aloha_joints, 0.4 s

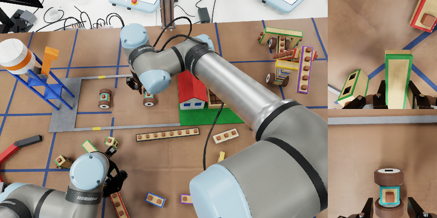R joints 117 -47 70 -114 -90 25, 612 86 75, 0 0 -100, 3 -100 0, 48. L joints -102 -85 -148 -26 107 124, 332 249 65, 24 24 -94, -72 70 0, 31. Camera 192 -19 828, 41 5 -91, 0 -100 -5
[-1.778, -1.479, -2.577, -0.456, 1.871, 2.164, 0.35, 2.042, -0.826, 1.217, -1.989, -1.569, 0.441, 0.55]

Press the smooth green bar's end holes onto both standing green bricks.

[-1.618, -1.385, -2.657, -0.356, 1.753, 2.620, 0.00, 2.042, -0.826, 1.217, -1.989, -1.569, 0.441, 0.55]
